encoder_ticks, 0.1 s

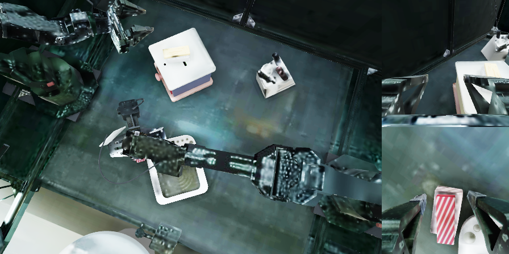R joints 9 57 -50 -8 66 66, -84 171 24, 8 29 -95, 60 -78 -19, 51. L joints 42 -33 73 -6 -23 5, 220 242 172, 67 -69 -29, -72 -70 0, 52. Camera -105 -7 689, 18 6 -98, 36 -93 1
2148,2693,1476,1955,2798,2797,51,2531,1668,2875,1985,1782,2108,52

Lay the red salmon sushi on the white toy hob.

2144,2691,1480,1957,2795,2791,52,2553,1670,2857,1973,1793,2123,52
